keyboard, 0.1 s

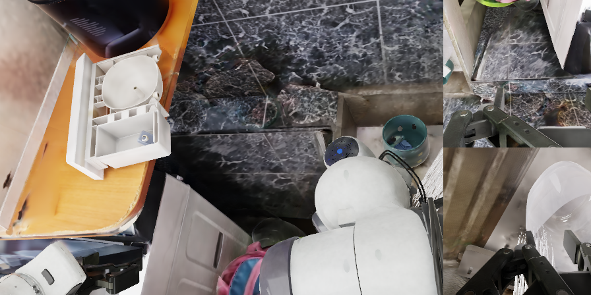R 13 1065 354, 21 98 1, -34 7 94, 38. L -448 629 161, 8 89 45, -98 -2 19, 88. Camera 1218, -33 83 46, 93 37 0

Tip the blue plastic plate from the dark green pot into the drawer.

R> d1 r7 w5 e3
